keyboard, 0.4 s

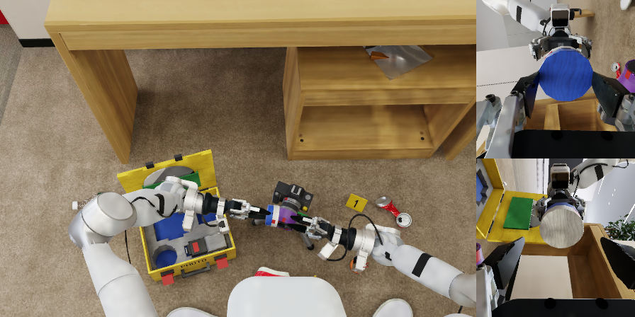R 136 1208 426, -96 -7 28, 5 -100 -8, 85. L 67 1203 442, 99 6 -15, -4 99 15, 60. Camera 1581, -1 88 47, 100 1 0

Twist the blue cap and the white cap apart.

R> a18 r1 w6 i3 x1 L> x22
